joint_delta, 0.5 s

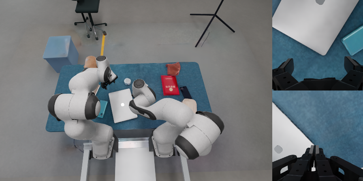R joints 28 -31 12 -167 3 140 22, 272 -53 180, 9 -3 -100, -52 -85 -2, 1. L joints -12 -7 5 -145 -3 133 84, 423 192 174, -8 -4 -100, -72 69 4, 85. Camera -189 -10 1253, 46 -2 -89, -3 -100 1

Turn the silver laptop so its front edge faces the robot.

R631618592451490685429499 L479668484582459553723500
